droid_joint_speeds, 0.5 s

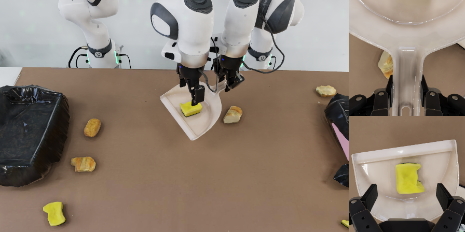R joints 11 18 33 -92 -11 107 115, 487 16 204, 0 -1 -100, -92 -40 1, 88. L joints -20 -14 -16 -132 -3 119 27, 404 154 167, 0 1 -100, -83 -56 0, 36. Camera 1075 -42 880, -60 1 -80, 0 100 2

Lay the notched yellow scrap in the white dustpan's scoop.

[-0.16, -0.31, -0.08, -0.29, 0.18, 0.04, -0.27, 0.00, 0.02, -0.01, 0.05, -0.01, 0.01, 0.00, 0.06, 1.00]
